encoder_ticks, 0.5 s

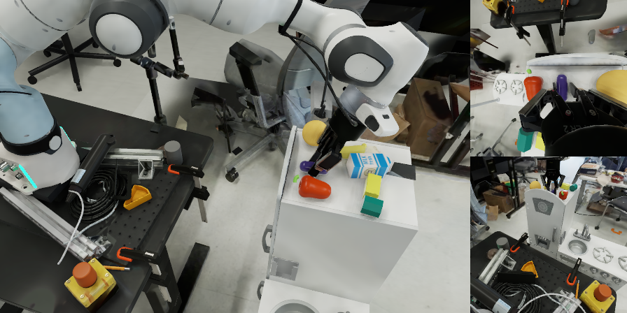R joints 15 57 4 -58 -9 91 14, 645 174 120, -36 -22 -91, -14 97 -18, 40. Camera 665 -429 744, -24 66 -72, 94 34 0
2224,2702,2091,1388,1944,3087,2209,40

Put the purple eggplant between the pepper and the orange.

2226,2699,2094,1383,1950,3084,2204,40
